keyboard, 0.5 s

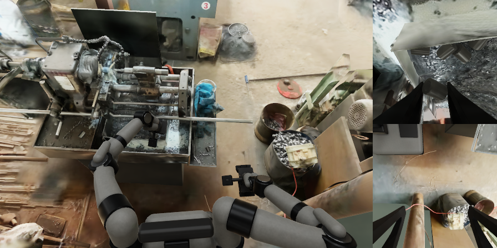R 252 1078 270, -8 99 12, -6 -13 99, 89. L -151 1127 574, 4 96 29, -98 -2 19, 33. Camera 1223, 0 88 47, 100 0 0

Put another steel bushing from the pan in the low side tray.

R> x1 L> f1 x33
